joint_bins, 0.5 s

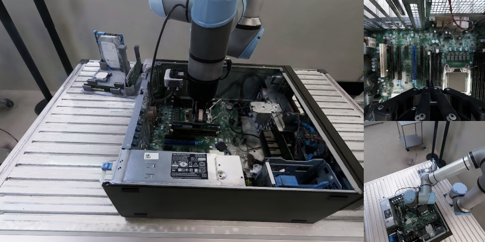R joints 64 -93 134 -130 -89 -114, 397 -46 72, -1 0 -100, -100 4 1, 3. Camera 767 -107 468, -69 3 -72, 0 100 4

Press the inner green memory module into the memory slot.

128 130 130 124 128 128 0
